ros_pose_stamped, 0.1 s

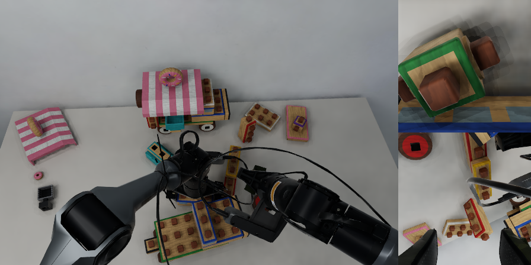R 255 -131 216, 53 5 -84, 36 89 28, 44. L 307 11 13, 0 -1 -100, -11 -99 1, 95. Camera 14 15 800, 54 -3 -84, -5 -100 0
right_pose: {position: {x: 0.2554, y: -0.1307, z: 0.2160}, orientation: {x: 0.219, y: 0.935, z: 0.087, w: 0.265}}
right_gripper: {position: 0.0445}
left_pose: {position: {x: 0.3065, y: 0.0109, z: 0.0131}, orientation: {x: 0.998, y: -0.056, z: -0.001, w: 0.003}}
left_gripper: {position: 0.0950}

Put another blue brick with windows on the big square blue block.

right_pose: {position: {x: 0.2553, y: -0.1309, z: 0.2161}, orientation: {x: 0.220, y: 0.935, z: 0.087, w: 0.265}}
right_gripper: {position: 0.0455}
left_pose: {position: {x: 0.3122, y: 0.0153, z: 0.0469}, orientation: {x: 0.998, y: -0.058, z: 0.007, w: 0.007}}
left_gripper: {position: 0.0544}
